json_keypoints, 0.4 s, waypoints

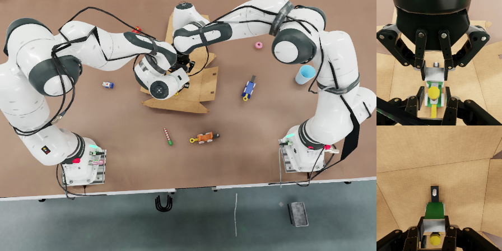R 367 37 62, -33 10 -94, -30 -96 0, 38. L 329 48 68, 54 -18 -82, -31 -95 0, 41. Camera -255 16 1139, 31 0 -95, -6 -100 -1
{"right": {"points": [406.5, 24.8, 174.6, 375.5, 64.5, 61.9, 358.5, 9.5, 61.9]}, "left": {"points": [263.9, 69.0, 166.4, 319.9, 18.9, 68.1, 338.5, 76.5, 68.0]}}

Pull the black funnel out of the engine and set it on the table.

{"right": {"points": [406.7, 24.6, 174.3, 370.1, 46.7, 61.7, 364.1, 27.4, 61.7]}, "left": {"points": [263.2, 69.5, 169.3, 325.7, 39.6, 70.8, 331.9, 58.6, 70.9]}}
